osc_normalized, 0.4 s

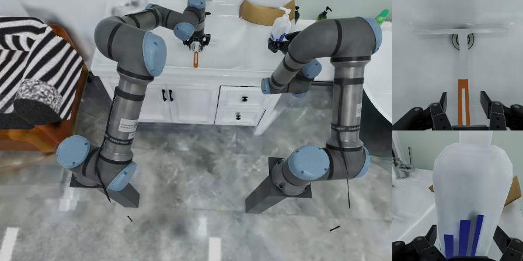R 697 -392 32, 87 31 -37, 34 -94 0, 88. L 664 11 -29, 5 1 -100, 2 -100 -1, 57. Camera -299 -27 1120, 40 1 -92, 4 -100 1

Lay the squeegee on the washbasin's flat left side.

[-0.236, -0.072, 0.117, 0.000, -0.005, 0.000, -1.00, -0.015, -0.009, -0.267, -0.001, -0.002, -0.010, -0.31]
